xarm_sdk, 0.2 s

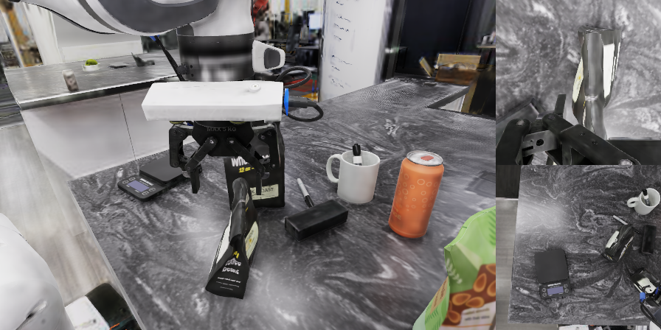R 283 -96 157, -1 2 -100, -60 80 2, 88. Camera 32 -371 394, 65 60 -46, 66 -75 -4
arm.set_servo_cartesian([282.9, -96.0, 156.9, 178.9, 0.4, -143.4])
arm.set_gripper_position(850)

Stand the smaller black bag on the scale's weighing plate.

arm.set_servo_cartesian([292.9, -106.8, 163.1, 179.9, 0.3, -143.1])
arm.set_gripper_position(848)
